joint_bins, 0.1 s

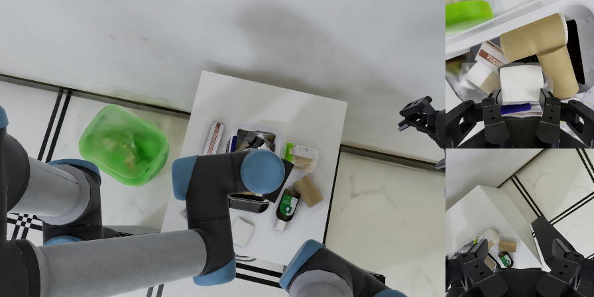R joints -204 -117 116 -88 -90 17, 324 -306 305, -2 2 -100, -64 -76 0, 85. L joints -254 -87 135 -135 -77 33, 281 6 56, 19 12 -97, -94 32 -15, 49. Camera 125 27 1003, 19 3 -98, 16 -99 0

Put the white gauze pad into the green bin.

128 128 128 128 128 128 255 128 127 128 129 128 128 145
